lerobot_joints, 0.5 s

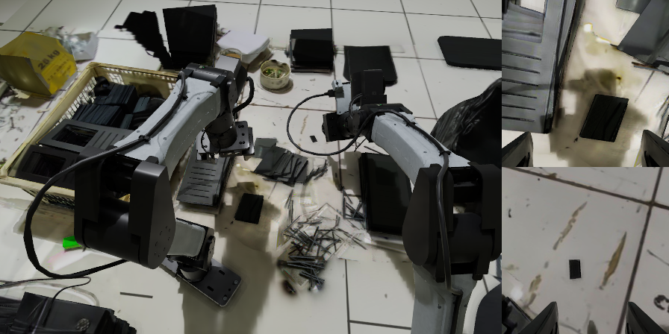R joints 36 130 107 -27 -7 -7, 464 138 98, 44 47 -77, 72 -70 -2, 46. L joints 16 69 57 -68 2 -21, 213 285 141, 18 2 -98, 59 -80 9, 71. Camera -122 6 717, 48 32 -82, 55 -84 0
{"right_j1.pos": 36.4, "right_j2.pos": 130.1, "right_j3.pos": 106.8, "right_j4.pos": -27.4, "right_j5.pos": -6.8, "right_j6.pos": -6.5, "right_grip.pos": 47, "left_j1.pos": 15.7, "left_j2.pos": 68.8, "left_j3.pos": 56.9, "left_j4.pos": -67.9, "left_j5.pos": 1.8, "left_j6.pos": -21.3, "left_grip.pos": 72}

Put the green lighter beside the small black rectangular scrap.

{"right_j1.pos": 33.2, "right_j2.pos": 118.3, "right_j3.pos": 97.4, "right_j4.pos": -32.6, "right_j5.pos": -3.5, "right_j6.pos": -3.4, "right_grip.pos": 47, "left_j1.pos": 31.6, "left_j2.pos": 64.5, "left_j3.pos": 63.0, "left_j4.pos": -72.9, "left_j5.pos": 5.1, "left_j6.pos": -18.4, "left_grip.pos": 67}
